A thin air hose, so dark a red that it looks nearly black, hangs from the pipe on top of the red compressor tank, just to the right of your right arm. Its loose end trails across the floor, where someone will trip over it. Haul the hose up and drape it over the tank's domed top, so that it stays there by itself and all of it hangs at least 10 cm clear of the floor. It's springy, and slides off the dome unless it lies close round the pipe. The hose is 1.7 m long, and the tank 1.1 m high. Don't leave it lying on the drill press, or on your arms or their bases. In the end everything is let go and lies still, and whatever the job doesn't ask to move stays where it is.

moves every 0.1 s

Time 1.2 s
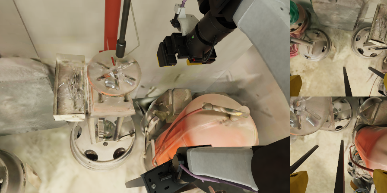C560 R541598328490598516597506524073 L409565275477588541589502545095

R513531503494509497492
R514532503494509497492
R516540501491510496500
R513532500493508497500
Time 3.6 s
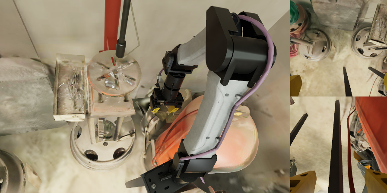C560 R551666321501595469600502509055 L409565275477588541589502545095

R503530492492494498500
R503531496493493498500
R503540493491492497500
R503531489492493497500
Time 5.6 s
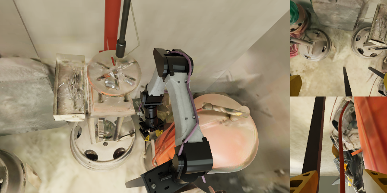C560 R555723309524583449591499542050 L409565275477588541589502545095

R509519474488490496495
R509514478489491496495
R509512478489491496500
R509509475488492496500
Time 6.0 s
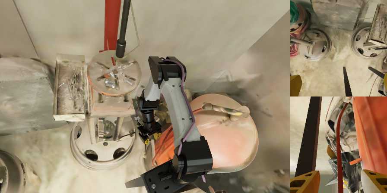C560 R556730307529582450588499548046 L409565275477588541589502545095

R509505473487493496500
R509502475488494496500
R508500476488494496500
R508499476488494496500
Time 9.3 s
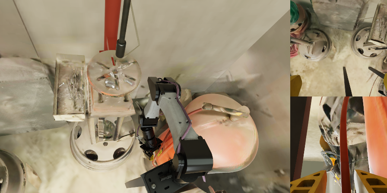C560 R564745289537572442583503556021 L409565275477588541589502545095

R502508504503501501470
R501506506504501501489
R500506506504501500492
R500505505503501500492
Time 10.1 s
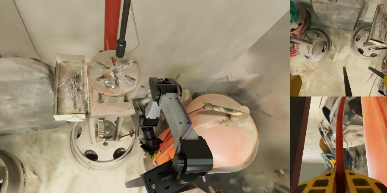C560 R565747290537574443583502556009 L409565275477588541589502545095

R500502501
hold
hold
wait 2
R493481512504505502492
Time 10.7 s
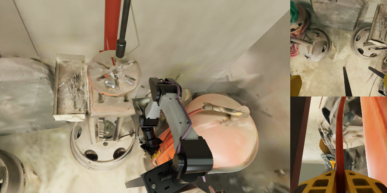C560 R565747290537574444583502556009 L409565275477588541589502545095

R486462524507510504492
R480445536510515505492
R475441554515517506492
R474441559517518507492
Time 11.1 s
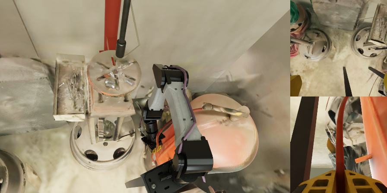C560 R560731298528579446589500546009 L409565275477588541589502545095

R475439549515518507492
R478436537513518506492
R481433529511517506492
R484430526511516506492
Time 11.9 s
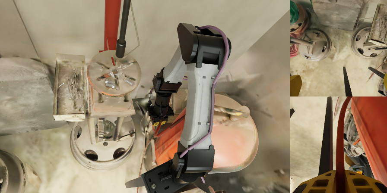C560 R553691319509594468598497518009 L409565275477588541589502545095

R491424514508514505492
R492424513509514504492
R493424510509513504492
R495424506510512504492
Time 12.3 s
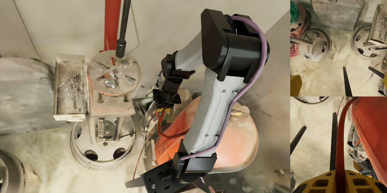C560 R552669327503598483600498505009 L409565275477588541589502545095

R498425503511511504492
R501427500513509503492
R504428499515508502492
R508431497517506501492
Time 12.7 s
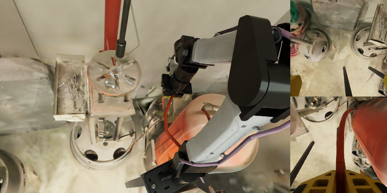C560 R553646331500600502600500495009 L409565275477588541589502545095

R511433497520505501492
R518439498521505500492
R523444499522504500492
R530452502523502500492
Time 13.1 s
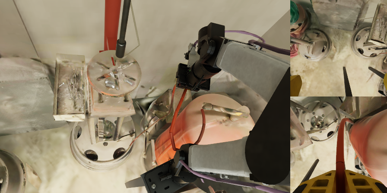C560 R560627332502597524599502486009 L409565275477588541589502545095

R535457504524500499492
R536464507524499499492
R536468512525497498492
R531473515524495497492
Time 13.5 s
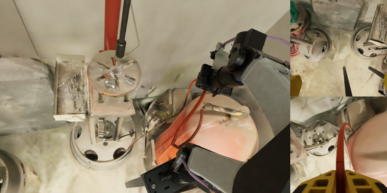C560 R573619330503591541597506478009 L409565275477588541589502545095

R532473518525494496492
R534471521526494495492
R535469523527494494492
R538468524528494493492
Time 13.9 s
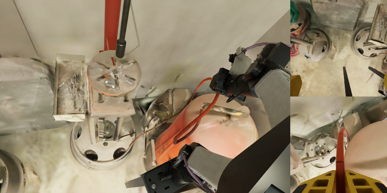C560 R584616330504584553596512475009 L409565275477588541589502545095

R541470525529493492492
R540472525527493492492
R542474525527493491492
R544473526527492489492
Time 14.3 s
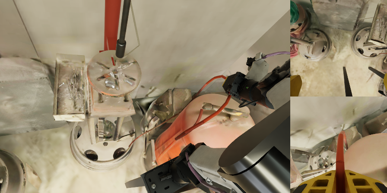C560 R595616331503576565595519474009 L409565275477588541589502545095

R545472525527493488492
R547472525527493486492
R550471526527493485492
R552470525527493483492
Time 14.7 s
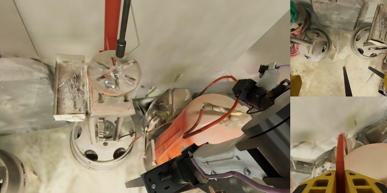C560 R607620333502566575593527474009 L409565275477588541589502545095

R555468526527493482492
R556466525527492481492
R553465524526492481492
R539465521522492482492
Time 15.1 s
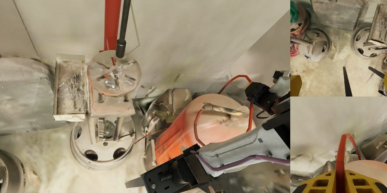C560 R622622335505555584593528477009 L409565275477588541589502545095

R529466519520492484492
R526466518518493484492
R528467516517494485492
R526469514516495486492
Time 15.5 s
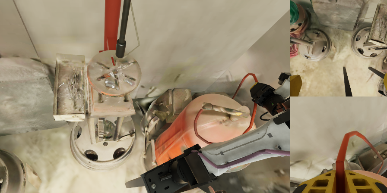C560 R628622337505548588594527480009 L409565275477588541589502545095

R522468513515495487492
R519468513514494487492
R517468513513494488492
R517469512513495488492
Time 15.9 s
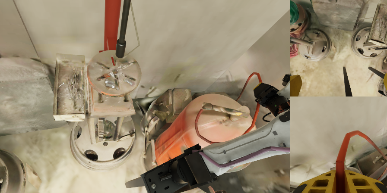C560 R632622338505543590594527481009 L409565275477588541589502545095

R517470511512495488492
R516471511512495488492
R513470511511495487492
R510469510510495487492
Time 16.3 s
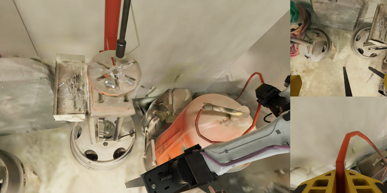C560 R634622338505541591594528482009 L409565275477588541589502545095

R508469510510495487492
R508469509510495488492
R508470509509495488492
R508473508508496489492
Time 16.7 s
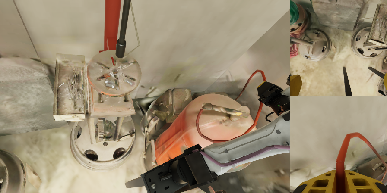C560 R635619339504537593595526485009 L409565275477588541589502545095

R506479506506497490492
R504485503504498492492
R503490502502499495492
R502493501501500496492
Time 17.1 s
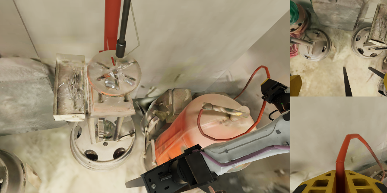C560 R636616340504533594597522488009 L409565275477588541589502545095

R502495500500500497492
R501496500
R500497499
R500497499
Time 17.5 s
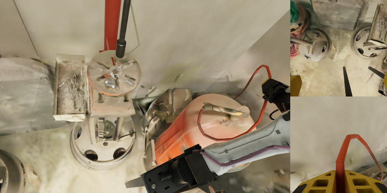C560 R636615340505533594597519489009 L409565275477588541589502545095

hold
hold
R500503499
R500503499
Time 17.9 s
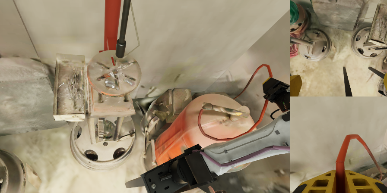C560 R636614340505532594598518489009 L409565275477588541589502545095

R500503499
R500503500
R500502500
R501502500
hold
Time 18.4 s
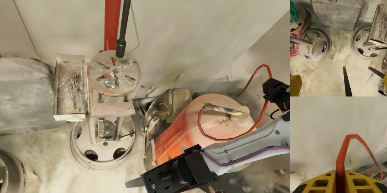C560 R636615340505533594598519489009 L409565275477588541589502545095

R496498501494496498492
R492495503488491496492
R487492504483487495492
R481492502480484494492
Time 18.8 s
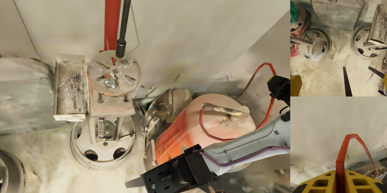C560 R638611341501541591599512494009 L409565275477588541589502545095

R474498501478482496492
R470504499476482498492
R470506497476482499492
R470509496475482499492
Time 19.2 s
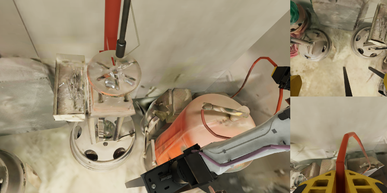C560 R634604343492558581600502508009 L409565275477588541589502545095

R471512495474482500492
R471516495473482501492
R476520493479487504492
R481522491485492506492
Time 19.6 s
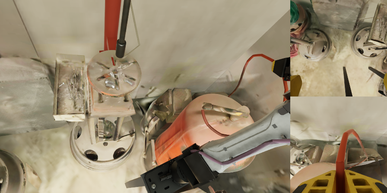C560 R629601344485572567597499523009 L409565275477588541589502545095

R486523490490496507492
R490521493493497506492
R493518496495498506492
R494517498496499506492
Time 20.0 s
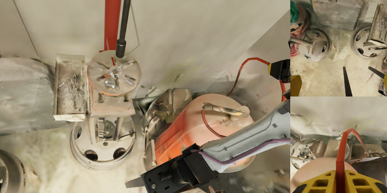C560 R627604342481575563597503526009 L409565275477588541589502545095

R495514498496499505492
R496508499498500503492
R498502499
hold
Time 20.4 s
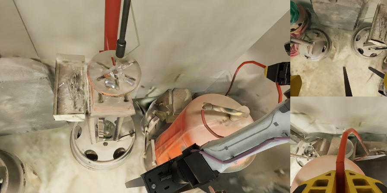C560 R627607342479576561596507526009 L409565275477588541589502545095

hold
hold
hold
R485499495501495500492
R471498491501490500492
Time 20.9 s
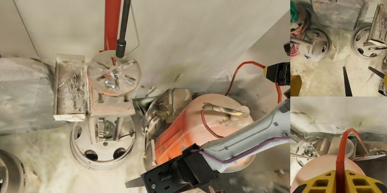C560 R625608341477577560596507527009 L409565275477588541589502545095

R458496487502486500492
R452489487504483499492
R450484487506482498492
R449484488506481498492
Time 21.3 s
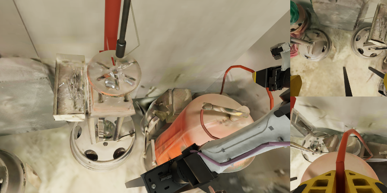C560 R613608336470577556591506540009 L409565275477588541589502545095

R462488492505486500492
R464489493505487500492
R466491492505488501492
R465491491504488501492
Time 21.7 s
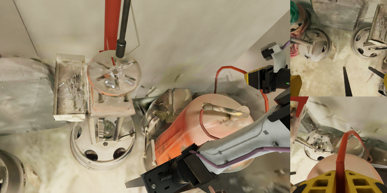C560 R605607333464576554586504552009 L409565275477588541589502545095

R472490495504491502492
R475490496504492502492
R476492495504493502492
R476492494503494502492
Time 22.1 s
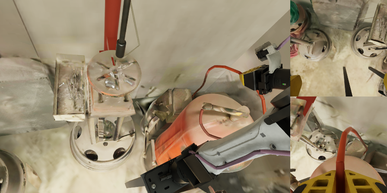C560 R600607332461576552582503558009 L409565275477588541589502545095

R477491495503494503492
R479491496503495503492
R480493496503495503492
R479493496502496503492
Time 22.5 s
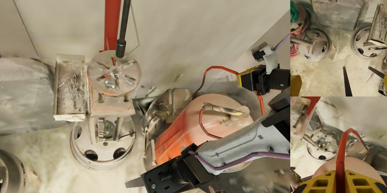C560 R597606331459576551579501561009 L409565275477588541589502545095

R479492496502495503492
R482492497502497504492
R485493497502498504492
R487493497502499504492
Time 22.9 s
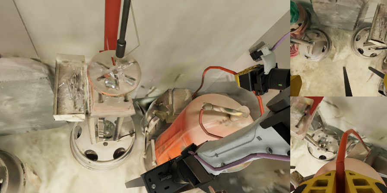C560 R595606331458576550578501563009 L409565275477588541589502545095

R487493498502499504492
R488493498502499504492
R488493498502499504492
R490493499502499503492
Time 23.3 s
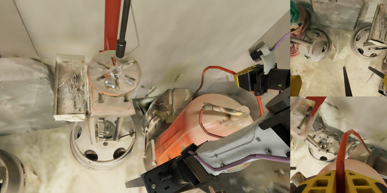C560 R593605330457575551577501563009 L409565275477588541589502545095

R493495500
R495498500
R498500500
hold
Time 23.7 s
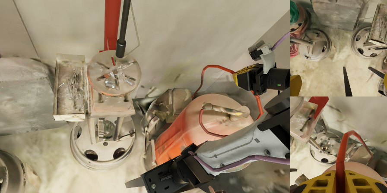C560 R592604330455573551577502564009 L409565275477588541589502545095

hold
hold
R500500498498508499492
R500500496496516498492
R500499494494523497492
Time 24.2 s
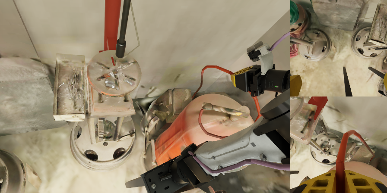C560 R589604329458574553581503559009 L409565275477588541589502545095

R505498496493526496492
R510501496491529496492
R513504496490530496492
R514505496490532496492
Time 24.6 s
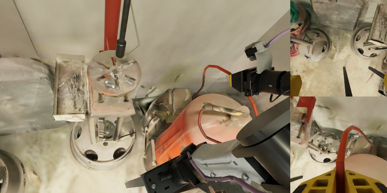C560 R586602327472578556592505539009 L409565275477588541589502545095

R515505495490532495492
R515504495491532495492
R515503495491532494492
R507504496493526495492
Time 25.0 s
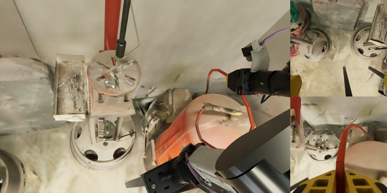C560 R584603325486583554598506516009 L409565275477588541589502545095

R499504497494519495492
R491504498495513495492
R487504499496509495492
R484504499497507495492
